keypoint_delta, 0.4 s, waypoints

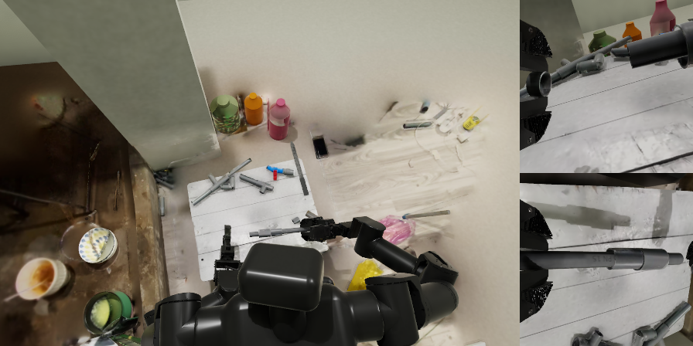R 169 1367 275, -60 79 15, -9 -25 96, 20. L -167 1390 272, -10 55 83, -18 81 -55, 27. Camera 1509, -1 93 37, 100 1 0

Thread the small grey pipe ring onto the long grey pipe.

R500500500498495519502506480 L566518458496399554488437511
